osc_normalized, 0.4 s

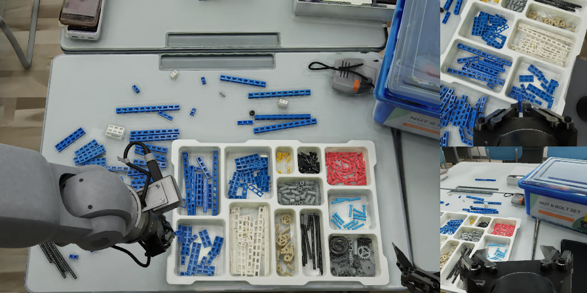R 302 -317 138, 79 22 -56, 26 -97 -2, 88. L 330 85 60, 11 -25 -96, -93 -36 -1, 5. Camera 111 2 997, 38 0 -93, 0 -100 0

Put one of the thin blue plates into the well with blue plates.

[0.000, 0.000, 0.000, 0.000, 0.000, 0.000, -1.00, -0.060, -0.123, -0.166, -0.009, -0.008, 0.064, 1.00]
